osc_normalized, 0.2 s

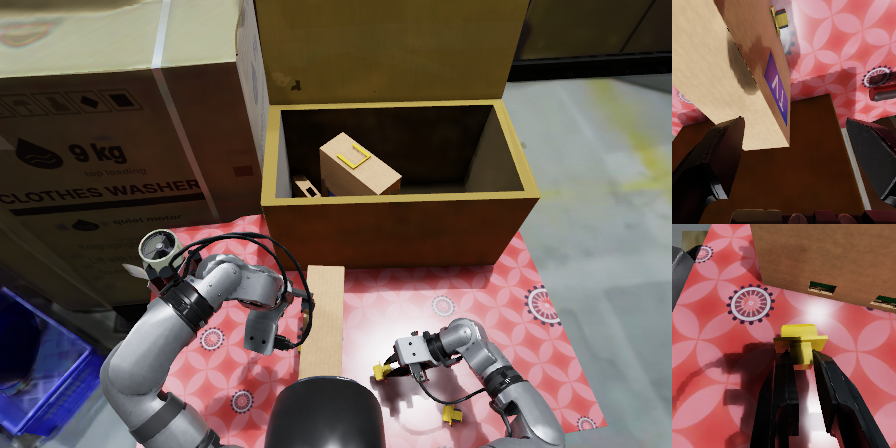R 216 -104 46, -18 75 -64, 97 25 2, 16. L 291 91 214, 28 -13 -95, 30 95 -4, 79. Camera 3 0 899, 55 1 -83, 0 -100 0

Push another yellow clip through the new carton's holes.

[0.113, 0.050, 0.001, 0.069, 0.023, -0.094, 1.00, -0.040, 0.087, -0.033, -0.001, -0.005, -0.128, -1.00]
